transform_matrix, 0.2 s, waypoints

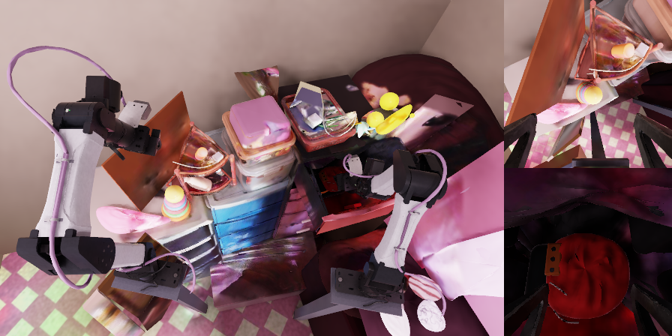R 441 -348 150, 66 21 -72, 31 -95 0, 75. L 282 347 515, 46 -5 -88, -14 -99 -2, 90. Camera -149 28 1092, 54 1 -84, 6 -100 2
right matrix: 0.687 0.311 0.656 0.441 0.225 -0.950 0.214 -0.348 0.691 0.001 -0.723 0.150; gripper: 0.075
left matrix: 0.876 -0.136 0.463 0.282 -0.129 -0.990 -0.047 0.347 0.465 -0.019 -0.885 0.515; gripper: 0.090

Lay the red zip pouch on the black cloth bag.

right matrix: 0.677 0.310 0.667 0.451 0.220 -0.951 0.219 -0.344 0.702 -0.001 -0.712 0.141; gripper: 0.074
